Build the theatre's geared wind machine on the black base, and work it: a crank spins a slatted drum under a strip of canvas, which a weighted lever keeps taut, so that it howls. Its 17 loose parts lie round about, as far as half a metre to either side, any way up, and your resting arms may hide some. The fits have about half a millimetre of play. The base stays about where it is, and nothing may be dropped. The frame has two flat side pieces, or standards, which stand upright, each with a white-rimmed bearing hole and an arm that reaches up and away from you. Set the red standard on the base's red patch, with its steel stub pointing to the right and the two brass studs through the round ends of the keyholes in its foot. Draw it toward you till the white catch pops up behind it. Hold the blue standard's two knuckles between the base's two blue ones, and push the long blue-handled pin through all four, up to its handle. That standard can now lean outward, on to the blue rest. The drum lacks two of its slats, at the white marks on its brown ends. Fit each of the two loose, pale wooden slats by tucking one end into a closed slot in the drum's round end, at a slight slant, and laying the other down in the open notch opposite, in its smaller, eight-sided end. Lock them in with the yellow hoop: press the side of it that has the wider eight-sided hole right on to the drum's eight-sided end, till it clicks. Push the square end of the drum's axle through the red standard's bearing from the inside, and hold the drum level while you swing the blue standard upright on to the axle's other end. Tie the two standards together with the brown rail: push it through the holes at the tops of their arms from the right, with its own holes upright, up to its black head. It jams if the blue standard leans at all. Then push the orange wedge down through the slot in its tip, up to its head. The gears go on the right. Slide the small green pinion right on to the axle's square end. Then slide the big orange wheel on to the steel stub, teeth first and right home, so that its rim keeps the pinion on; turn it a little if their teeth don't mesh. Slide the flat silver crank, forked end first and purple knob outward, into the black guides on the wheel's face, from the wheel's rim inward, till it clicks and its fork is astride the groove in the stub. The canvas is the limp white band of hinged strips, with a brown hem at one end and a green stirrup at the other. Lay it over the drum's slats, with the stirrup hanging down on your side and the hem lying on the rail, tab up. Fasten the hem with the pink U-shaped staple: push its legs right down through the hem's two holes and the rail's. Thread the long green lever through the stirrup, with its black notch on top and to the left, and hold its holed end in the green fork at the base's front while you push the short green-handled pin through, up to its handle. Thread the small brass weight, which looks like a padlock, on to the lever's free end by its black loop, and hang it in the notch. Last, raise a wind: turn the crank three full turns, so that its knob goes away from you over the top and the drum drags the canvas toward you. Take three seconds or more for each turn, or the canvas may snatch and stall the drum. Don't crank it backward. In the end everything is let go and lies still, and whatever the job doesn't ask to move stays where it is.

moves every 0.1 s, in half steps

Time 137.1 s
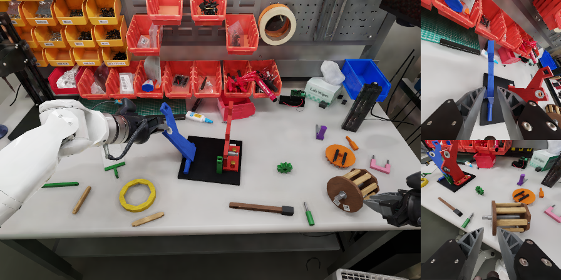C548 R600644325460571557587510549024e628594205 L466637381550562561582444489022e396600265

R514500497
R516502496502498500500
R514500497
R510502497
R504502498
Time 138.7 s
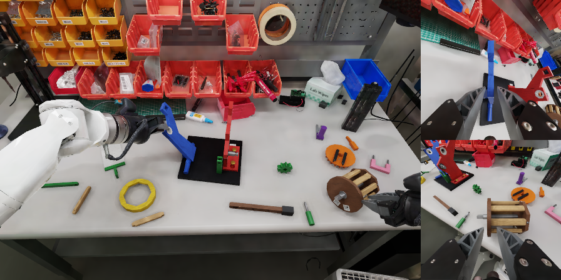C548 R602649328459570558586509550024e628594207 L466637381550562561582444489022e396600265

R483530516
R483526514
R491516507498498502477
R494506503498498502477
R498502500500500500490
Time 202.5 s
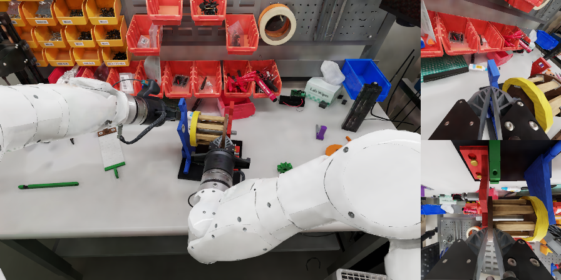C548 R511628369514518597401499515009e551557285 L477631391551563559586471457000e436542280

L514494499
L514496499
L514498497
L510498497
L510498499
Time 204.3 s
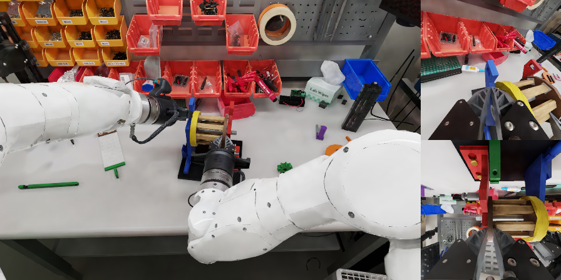C548 R511628369514518597401499515009e551557285 L485630390551563559585471456000e437541280

L486500501
L482500506
L490500505
L496498502
L502498502
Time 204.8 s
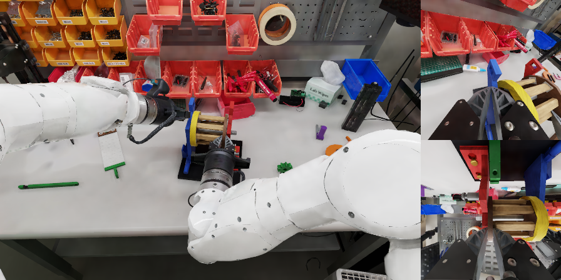C548 R511628369514518597401499515009e551557285 L483631390551563559585471457000e437541280

L508496501
L510498499
L508498499
L506498499
L504498500e492502499
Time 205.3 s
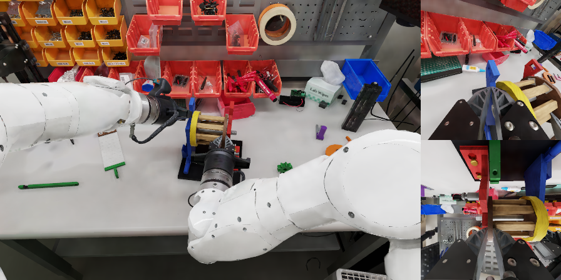C548 R511628369514518597401499515009e551557285 L484630390550563559586472457000e437541280

L504498500e490504499
hold
hold
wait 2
L492502501
L488500501
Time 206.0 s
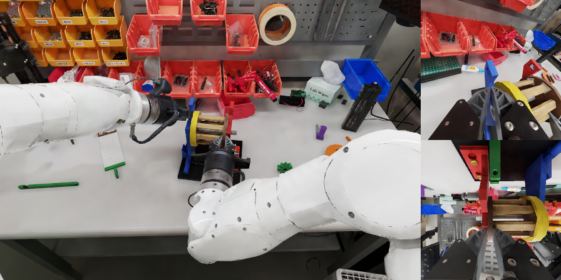C548 R511628369514518597401499515009e551557285 L484630390551563559585471457000e436541279

L486500503
L484500504
L492500503
L500498502
L506498501
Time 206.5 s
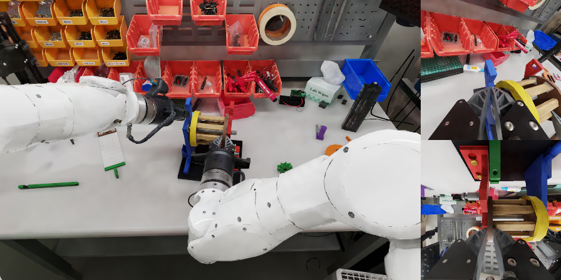C548 R511628369514518597401499515009e551557285 L483630390551563559585471457000e435542279

L510498501
L512498499
L512500499
L508500499
hold
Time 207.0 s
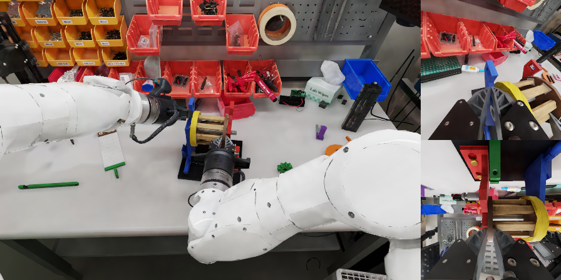C548 R511628369514518597401499515009e551557285 L485630390551563559585471457000e436541280

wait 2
L496500500
L490500501
L484502502
L482500504
L490500503
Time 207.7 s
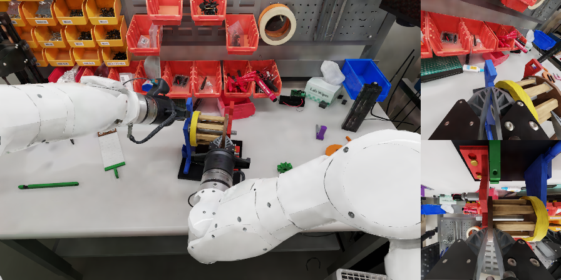C548 R511628369514518597401499515009e551557285 L483630390551563559585471457000e435542279

L498498502
L504498502
L508498501
L510498499
L510500499
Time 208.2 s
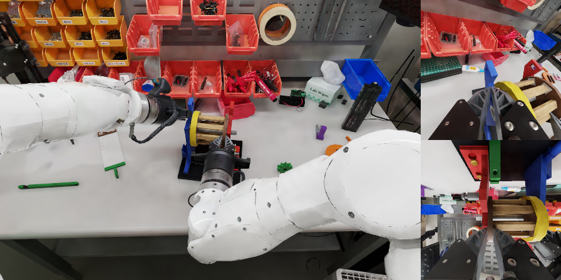C548 R511628369514518597401499515009e551557285 L484630390551563559585471457000e436541280

L506500499
hold
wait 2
L492500501
L486500501
L486500501
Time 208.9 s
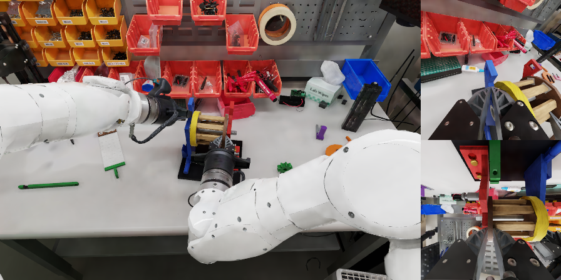C548 R511628369514518597401499515009e551557285 L484630390551563559585471456000e436542280

L486502503
L488506505
L487510507
L487512509
L500500500500500500500
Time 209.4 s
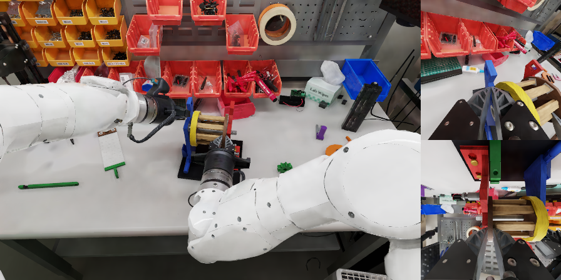C548 R511628369514518597401499515009e551557285 L483630391552562559585471456000e435542280

L500500500
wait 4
L502502500
L506502499
L506500497
L506498495
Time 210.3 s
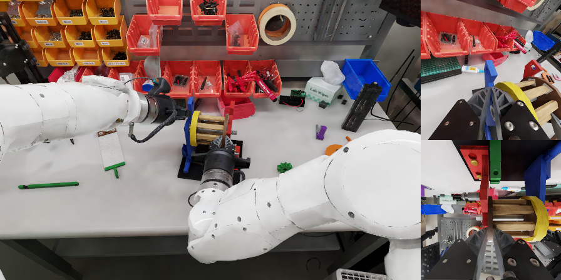C548 R511628369514518597401499515009e551557285 L484630391552562559585471456000e435542280

L503494494
L501490494
L494490499
L486494501
L482496502
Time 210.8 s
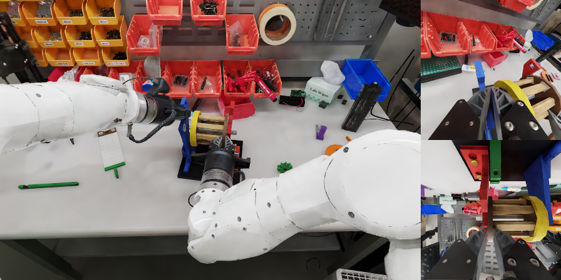C548 R511628369514518597401499515009e551557285 L483630390552563558585471456000e435542279

L484494504
L486496505
L487498507
L487502507
L491506509
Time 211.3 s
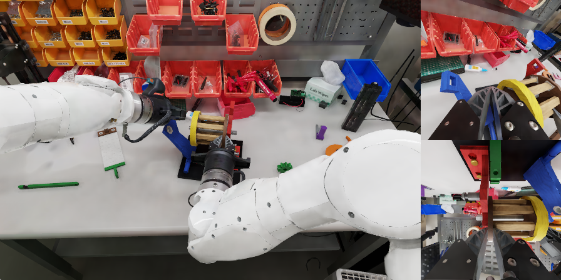C548 R511628369514518597401499515009e551557285 L480631391552563558585471456000e434542280

L495508509
L499508508500498500500
L501506508
L505506508
L507506509
